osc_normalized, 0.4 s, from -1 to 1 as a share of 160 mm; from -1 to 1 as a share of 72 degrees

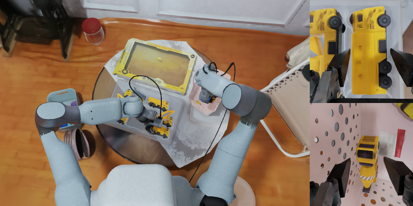R 548 -380 95, 10 -35 -93, 41 87 -28, 48. L 361 -56 47, -16 -40 -90, -94 35 1, 57. Camera 65 -37 1254, 36 0 -93, -2 -100 0

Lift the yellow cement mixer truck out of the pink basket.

[0.021, -0.068, -0.205, -0.001, 0.001, -0.001, 0.52, 0.002, -0.006, 0.264, -0.002, -0.001, 0.001, -0.11]
